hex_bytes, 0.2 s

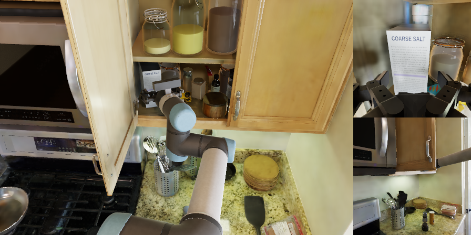R -79 559 925, -34 20 92, 94 0 35, 82. Camera 1166, 0 60 80, 100 0 0

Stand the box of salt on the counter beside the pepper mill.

8048017FF802809808002
